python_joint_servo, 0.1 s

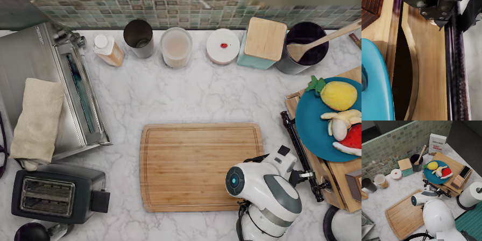R joints -16 10 -14 -144 -89 139 36, 369 -372 84, -3 -74 -67, -26 65 -71, 20. Camera 503 34 1070, 5 1 -100, 0 -100 -1
arm.servo_j([-0.277, 0.182, -0.236, -2.505, -1.549, 2.417, 0.634])
arm.gripper.move(0.020)

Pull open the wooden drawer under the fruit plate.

arm.servo_j([-0.205, 0.076, -0.172, -2.651, -1.477, 2.337, 0.686])
arm.gripper.move(0.000)
